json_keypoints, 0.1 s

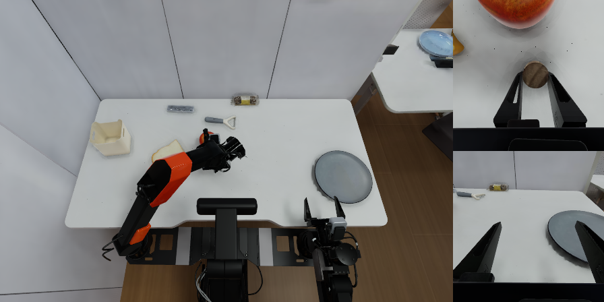R 119 -325 127, 100 4 5, 4 -100 2, 94. L 300 35 31, 40 7 -91, 10 -99 -3, 31. Camera -116 0 916, 47 -1 -88, 0 -100 1
{"right": {"points": [-1.0, -329.7, 121.1, 116.4, -267.6, 125.5, 121.1, -381.7, 127.6]}, "left": {"points": [252.0, 26.3, 140.9, 302.8, 9.7, 30.4, 297.6, 60.5, 32.2]}}

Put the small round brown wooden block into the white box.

{"left": {"points": [255.5, 45.1, 203.4, 307.4, 40.3, 94.9, 305.4, 60.2, 94.8]}}
